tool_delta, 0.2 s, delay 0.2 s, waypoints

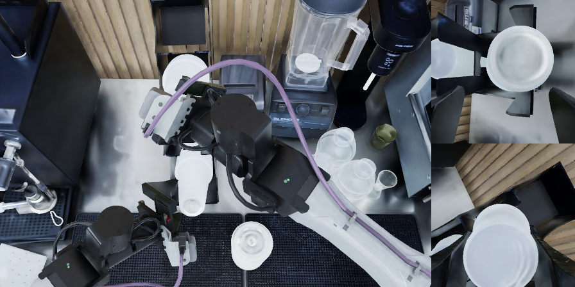R -73 518 353, -69 14 71, 47 -65 59, 56. L -97 747 237, 73 39 56, 5 79 -61, 83. Camera 948, -1 89 45, 100 2 0

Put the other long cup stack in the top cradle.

R462496537499502498459 L498506527500502500501
